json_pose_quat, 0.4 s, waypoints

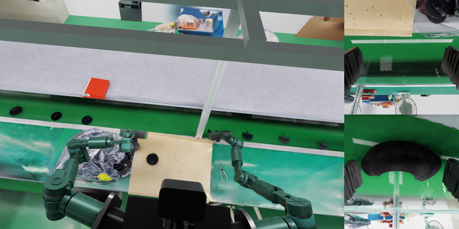R 675 -256 19, 57 16 -81, -27 96 0, 79. L 503 280 212, 50 0 -87, 0 100 0, 80. Camera -87 26 1349, 56 4 -83, 11 -99 3
{"right": {"position": [0.675, -0.256, 0.019], "rotation": [0.309, -0.128, 0.942, 0.042], "gripper": 0.079}, "left": {"position": [0.503, 0.280, 0.212], "rotation": [0.258, 0.002, 0.966, 0.000], "gripper": 0.080}}

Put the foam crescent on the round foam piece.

{"right": {"position": [0.656, -0.259, 0.062], "rotation": [0.310, -0.136, 0.940, 0.044], "gripper": 0.064}}
